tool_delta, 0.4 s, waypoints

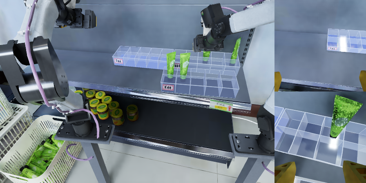R 268 421 788, 3 67 74, 100 -2 -2, 54. L -242 253 741, 13 54 83, 99 1 -16, 93. Camera 1016, -5 64 77, 100 8 0

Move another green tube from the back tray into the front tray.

R521534539488509510501 L500500500500500500500
